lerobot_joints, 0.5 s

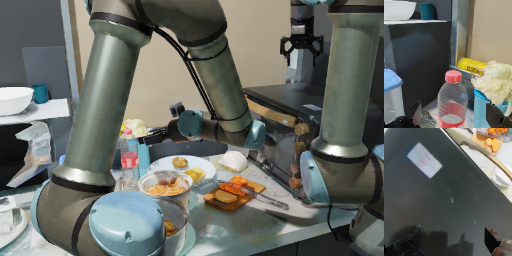R joints 65 -88 91 -102 -98 20, 536 -438 442, 9 -18 -98, 71 70 -6, 82. L joints 34 -65 120 -129 -21 -286, 585 125 228, 73 60 -33, 64 -77 0, 82. Camera -465 371 645, 88 -34 -34, -36 -93 0
{"right_j1.pos": 65.4, "right_j2.pos": -88.5, "right_j3.pos": 90.6, "right_j4.pos": -101.9, "right_j5.pos": -97.7, "right_j6.pos": 20.4, "right_grip.pos": 94, "left_j1.pos": 34.3, "left_j2.pos": -65.4, "left_j3.pos": 119.6, "left_j4.pos": -128.9, "left_j5.pos": -20.5, "left_j6.pos": -285.7, "left_grip.pos": 94}

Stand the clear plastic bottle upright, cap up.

{"done": true}
